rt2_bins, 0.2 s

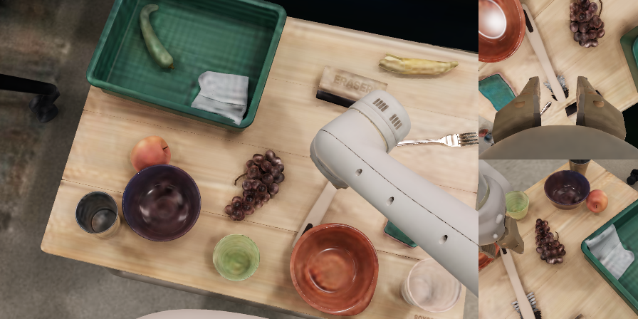R 514 -114 173, 13 6 -99, 68 72 13, 47. Camera 158 -7 1319, 29 4 -96, 14 -99 0

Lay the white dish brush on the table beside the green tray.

0 127 118 94 119 143 174 173
